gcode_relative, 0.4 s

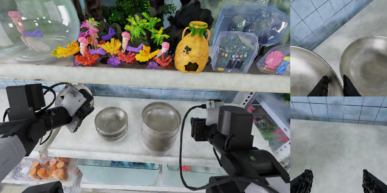R 237 -229 130, 86 -1 -51, -1 -100 0, 58. L 272 167 172, 73 -50 -47, -66 -68 -31, 20. Camera -83 -4 555, 73 -5 -68, -5 -100 2

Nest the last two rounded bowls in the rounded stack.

T1 G91 G1 X0.0 Y0.0 Z0.0 A0.0 B0.0 C0.0 S58.7
T2 G91 G1 X-8.9 Y-52.6 Z7.5 A1.4 B-0.3 C0.8 S0.0
